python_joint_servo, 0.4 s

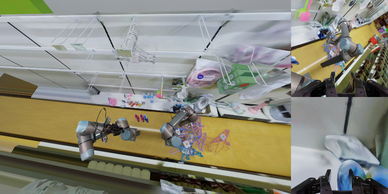R joints 46 11 92 -235 -53 -219, 588 -442 296, 79 6 -61, 13 -99 7, 44. L joints 33 -169 115 -77 -112 -214, 53 253 1131, 0 -71 -71, -51 -61 61, 36. Camera 81 2 1898, 37 10 -92, 11 -99 -6
right.servo_j([0.799, 0.199, 1.614, -4.103, -0.931, -3.825])
right.gripper.move(0.044)
left.servo_j([0.575, -2.950, 2.012, -1.336, -1.961, -3.738])
left.gripper.move(0.036)

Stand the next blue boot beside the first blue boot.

right.servo_j([0.812, 0.214, 1.581, -4.093, -0.940, -3.812])
right.gripper.move(0.004)
left.gripper.move(0.037)
